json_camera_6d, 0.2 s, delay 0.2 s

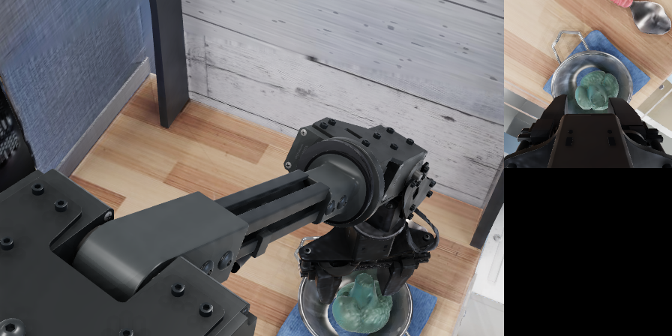R 84 91 617, -2 61 80, 99 -10 11, 41. Camera 626, 0 -59 -81
{"arm": {"position": [0.084, 0.091, 0.617], "rotation": [-0.146, -0.789, 0.597, 0.989, -0.102, 0.106], "gripper": 0.041}}

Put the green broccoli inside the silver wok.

{"arm": {"position": [0.086, 0.074, 0.599], "rotation": [-0.142, -0.802, 0.580, 0.990, -0.115, 0.083], "gripper": 0.041}}
